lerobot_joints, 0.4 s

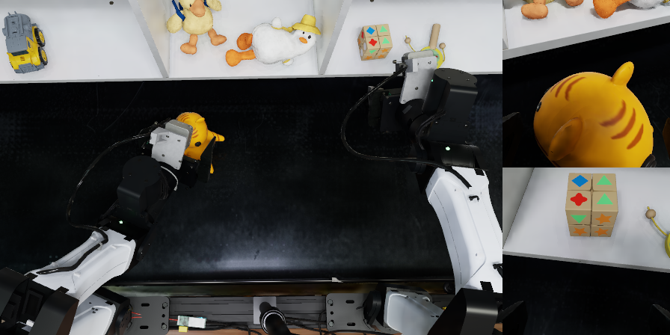R joints -6 79 48 -10 -11 -8, 392 -267 158, 75 9 -66, 11 -99 -1, 76. L joints -23 79 16 42 0 0, 331 105 105, 85 -37 -37, -40 -92 1, 91. Camera 62 1 899, 25 -1 -97, -1 -100 1
{"right_j1.pos": -6.4, "right_j2.pos": 79.1, "right_j3.pos": 47.8, "right_j4.pos": -10.0, "right_j5.pos": -10.5, "right_j6.pos": -8.5, "right_grip.pos": 83, "left_j1.pos": -22.9, "left_j2.pos": 79.1, "left_j3.pos": 16.0, "left_j4.pos": 41.9, "left_j5.pos": 0.4, "left_j6.pos": -0.3, "left_grip.pos": 99}

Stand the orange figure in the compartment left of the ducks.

{"right_j1.pos": -6.4, "right_j2.pos": 79.1, "right_j3.pos": 47.8, "right_j4.pos": -10.0, "right_j5.pos": -10.5, "right_j6.pos": -8.5, "right_grip.pos": 83, "left_j1.pos": -22.7, "left_j2.pos": 88.9, "left_j3.pos": 19.1, "left_j4.pos": 48.8, "left_j5.pos": 0.5, "left_j6.pos": -0.1, "left_grip.pos": 100}
